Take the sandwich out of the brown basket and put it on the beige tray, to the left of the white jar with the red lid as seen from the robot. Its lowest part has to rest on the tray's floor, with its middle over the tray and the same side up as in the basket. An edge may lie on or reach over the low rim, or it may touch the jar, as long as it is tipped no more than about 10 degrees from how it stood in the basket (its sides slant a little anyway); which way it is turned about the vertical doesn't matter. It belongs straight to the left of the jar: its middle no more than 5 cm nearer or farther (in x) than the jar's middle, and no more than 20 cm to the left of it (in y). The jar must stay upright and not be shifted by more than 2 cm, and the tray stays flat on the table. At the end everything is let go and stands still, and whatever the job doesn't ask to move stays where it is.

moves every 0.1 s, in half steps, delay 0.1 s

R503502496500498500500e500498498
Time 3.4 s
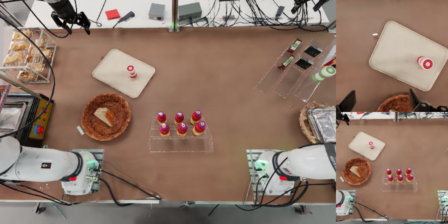C571 R389651402501600497600499496089e381569285

R507512483498492500500e500496492
R515522464494482497500e501492482
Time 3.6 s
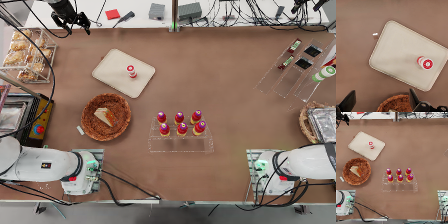C571 R389652402501600497600499497089e381568285

R522532447493474497500e501488472
R527540434491468496500e501484464
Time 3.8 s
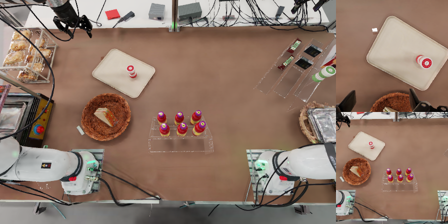C571 R391654398502600494600498505089e381568283

R532550419488464498500e502484458
R533556404488458500500e501482451
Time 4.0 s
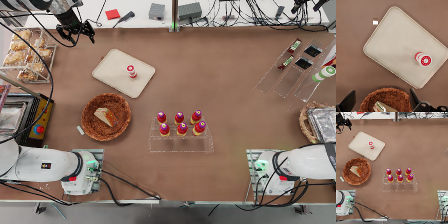C571 R394659390504599490598498518089e381566280

R530560396485454501500e500482445
R530560388485452503500e499484443
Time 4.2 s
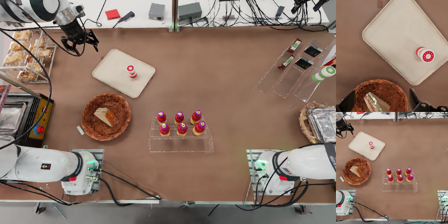C571 R398666377506599484593500538089e381564274

R527562383483452505500e498486445
R523562380484452507500e499488443
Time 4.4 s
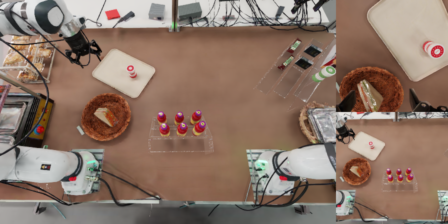C571 R400671368507598480587504550089e381563270

R519560381484452507500e498490445
R514556387486456508500e498492447
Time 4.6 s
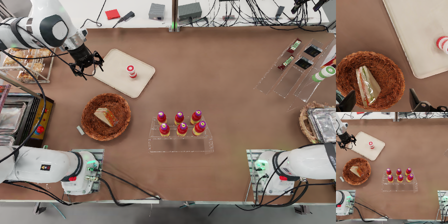C571 R403679353509596474573512567089e381562263

R508548396486460510500e497494453
R505542409488464510500e498496459
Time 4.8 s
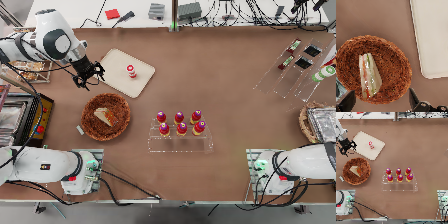C571 R403685341510595470561518577089e381561259

R506534426490472508500e498498467
R505526444493480505500e499498473
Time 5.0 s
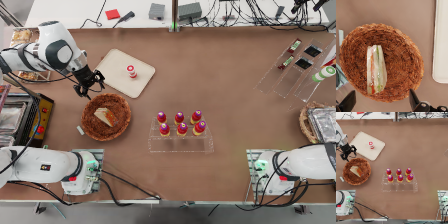C571 R404689333510594467552523582089e380561255

R502512466495488503500e499500482
R500504488e500500492
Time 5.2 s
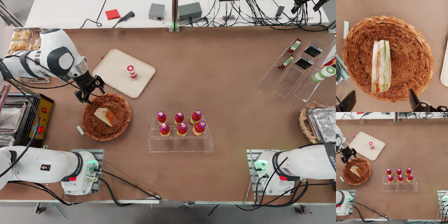C571 R404690330511593466549525584089e380561254

hold
hold
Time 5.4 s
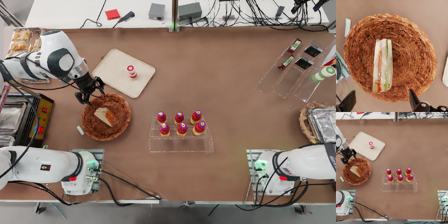C571 R404690329511593465548526584089e380561253

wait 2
R498524489
R494550477
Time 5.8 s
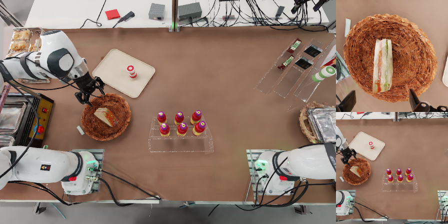C571 R404691329511593465547526584089e380561254

R498572469
R505568474502502498500
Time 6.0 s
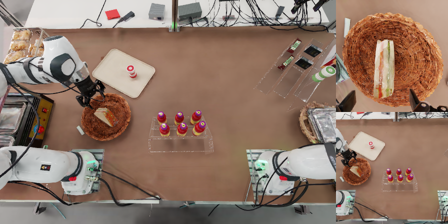C571 R403697326510593465547526584089e381561255

R507552483
R507540487
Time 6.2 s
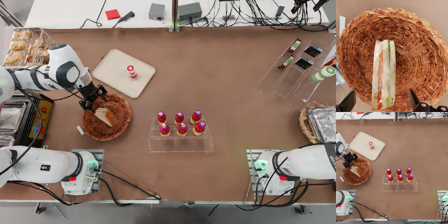C571 R404703323510593466548525584089e381561257

R506534489
R506530491
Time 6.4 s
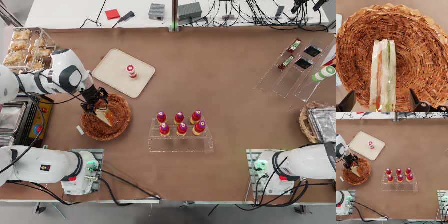C571 R404708322511593466548525584089e382561260

R506526491
R503516494
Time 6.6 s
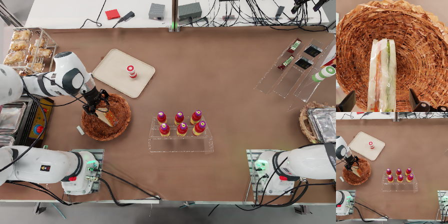C571 R404710321510593466548525584089e382561261

R505512497500500500480
R505512497500500500480
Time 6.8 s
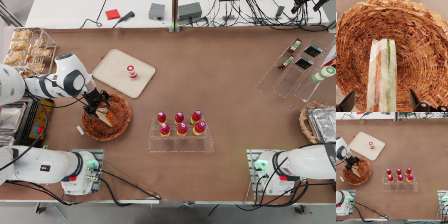C571 R404711321510593466548525584086e382562262

R503516494500500500483
R503518494500500500494
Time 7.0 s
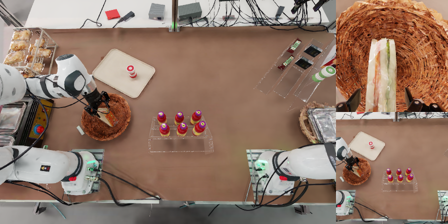C571 R405713320510593466548525584068e382562263

R503514494
R505508497500500500460
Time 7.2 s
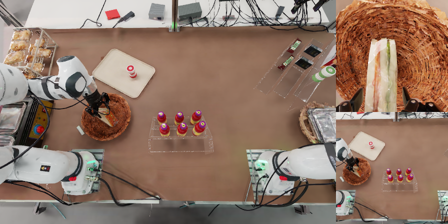C571 R405714320510593466548525584069e383562264

R502504498500500500460
R502502500500500500460
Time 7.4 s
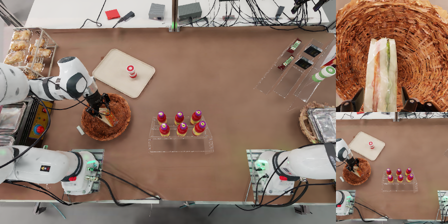C571 R405714319510593466548525584056e383562265

R502502500500500500460
R502502500500500500460
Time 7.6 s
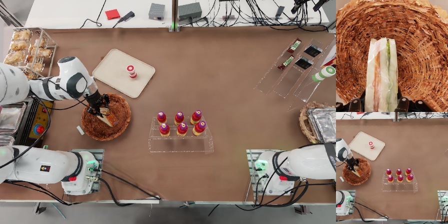C571 R405714319510594466548525584047e383562265

R502502500500500500460
R502502500500500500460
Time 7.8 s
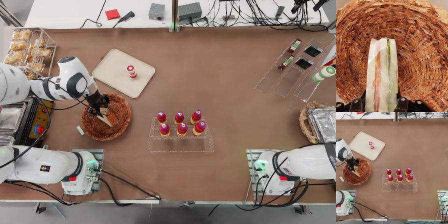C571 R405714319510594466548525584046e383562265

R502502500500500500460
R502466500
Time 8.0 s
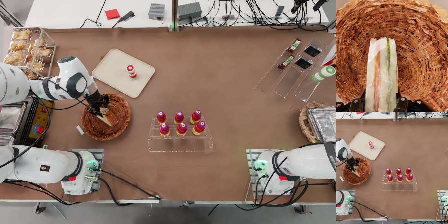C571 R405715319510594466548525584046e383562264

R502432502
R500404512
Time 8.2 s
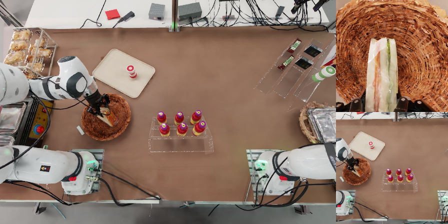C571 R406709320511594466548525584046e382561259

R495410517
R493454513
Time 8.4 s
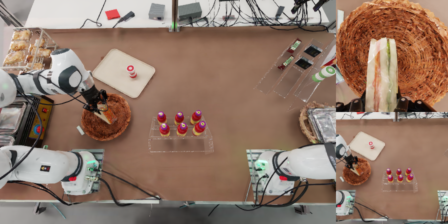C571 R406701321511594467548524584046e381561254

R495486503
R497504495
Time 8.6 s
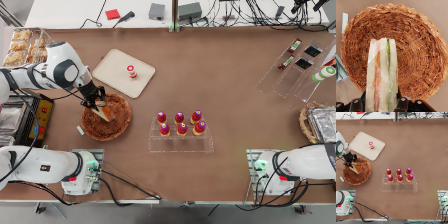C571 R406698322510593466548525584046e381561252

hold
hold
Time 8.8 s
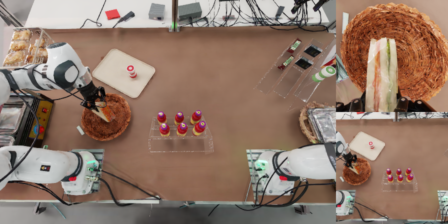C571 R406698322510593466548525584046e381561252

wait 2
R499498506e500500502
R504494523500502498490e501500516
